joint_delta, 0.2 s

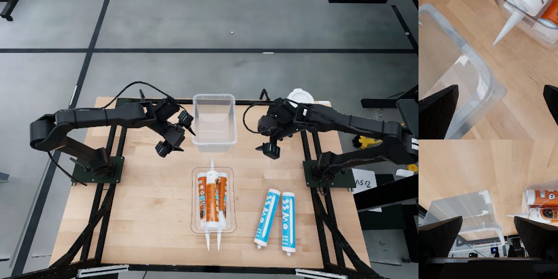R joints -22 70 56 -47 -8 -8, 90 -176 169, 4 52 -86, -98 19 7, 79. L joints 23 80 58 -32 19 63, 81 108 160, -11 -63 -77, -71 59 -38, 73. Camera -243 14 920, 40 1 -92, 2 -100 0

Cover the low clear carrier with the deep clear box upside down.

R405579458665457338501 L651461373680599412507
